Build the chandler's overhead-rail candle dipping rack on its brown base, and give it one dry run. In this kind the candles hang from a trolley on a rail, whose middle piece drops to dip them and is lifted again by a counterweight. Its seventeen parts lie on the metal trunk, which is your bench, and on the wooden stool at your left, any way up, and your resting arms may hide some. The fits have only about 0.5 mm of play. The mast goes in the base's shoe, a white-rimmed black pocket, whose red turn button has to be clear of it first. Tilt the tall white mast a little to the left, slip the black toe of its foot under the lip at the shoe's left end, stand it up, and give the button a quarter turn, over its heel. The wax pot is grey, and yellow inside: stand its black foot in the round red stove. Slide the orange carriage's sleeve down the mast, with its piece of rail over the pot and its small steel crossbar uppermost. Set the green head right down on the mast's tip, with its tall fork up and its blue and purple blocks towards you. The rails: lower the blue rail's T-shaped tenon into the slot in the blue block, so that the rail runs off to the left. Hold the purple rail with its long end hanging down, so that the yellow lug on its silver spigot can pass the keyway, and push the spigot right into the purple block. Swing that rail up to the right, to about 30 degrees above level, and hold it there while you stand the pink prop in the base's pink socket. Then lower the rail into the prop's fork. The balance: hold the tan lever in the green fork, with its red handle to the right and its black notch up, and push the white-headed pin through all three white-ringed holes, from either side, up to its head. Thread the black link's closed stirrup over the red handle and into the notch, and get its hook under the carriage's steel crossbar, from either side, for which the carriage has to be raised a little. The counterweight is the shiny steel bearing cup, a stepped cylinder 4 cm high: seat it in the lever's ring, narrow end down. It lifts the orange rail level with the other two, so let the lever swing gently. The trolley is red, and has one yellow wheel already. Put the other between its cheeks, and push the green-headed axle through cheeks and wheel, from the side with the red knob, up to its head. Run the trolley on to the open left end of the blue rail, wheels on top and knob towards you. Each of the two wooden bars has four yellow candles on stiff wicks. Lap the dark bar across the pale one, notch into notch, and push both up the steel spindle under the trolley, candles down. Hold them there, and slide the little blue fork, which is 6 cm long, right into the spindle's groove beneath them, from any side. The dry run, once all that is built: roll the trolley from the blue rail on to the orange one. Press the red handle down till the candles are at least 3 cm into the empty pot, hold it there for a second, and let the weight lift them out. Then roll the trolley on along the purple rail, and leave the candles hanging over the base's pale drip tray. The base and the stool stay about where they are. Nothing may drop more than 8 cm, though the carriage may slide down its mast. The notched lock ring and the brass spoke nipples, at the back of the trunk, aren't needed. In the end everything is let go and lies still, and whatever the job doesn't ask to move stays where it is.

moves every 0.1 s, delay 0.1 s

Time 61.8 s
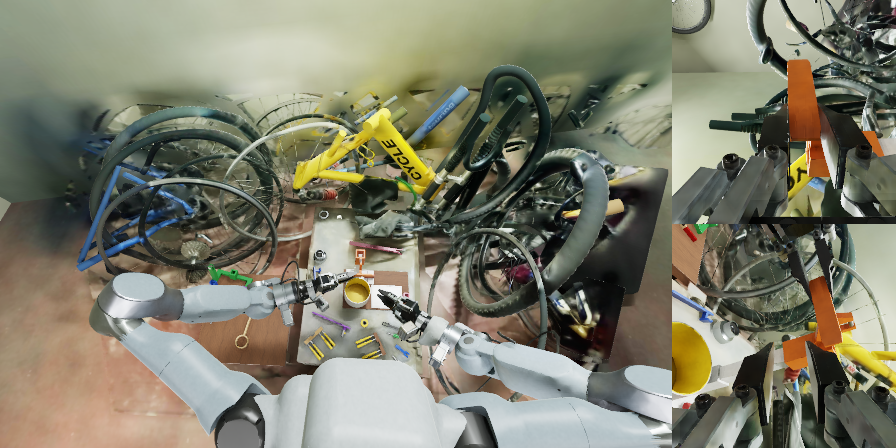C563 R527733311423516561509407536022e642656235 L512728323596500528501600499018e385658285

L500505500
L500505500
L500507501
L499506500
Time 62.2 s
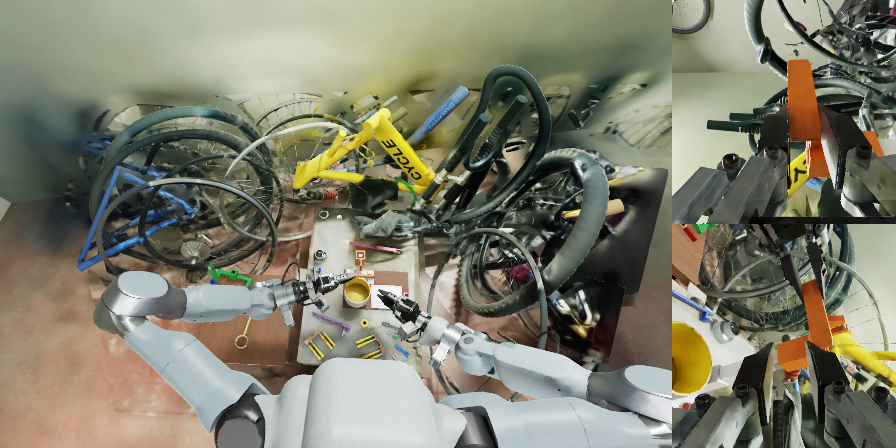C563 R527733311423516561509407536022e642656235 L512730323596500528501600499018e386659286

L499503500
hold
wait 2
L500500500500501501516
L500500500500501501516
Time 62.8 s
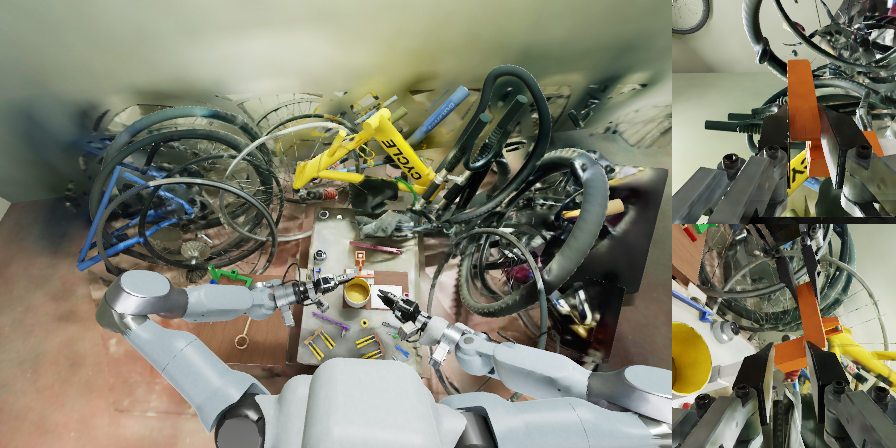C563 R527733311423516561509407536022e642656235 L512731323596500528500600499018e386660287

L500500501500500500513
hold
hold
hold
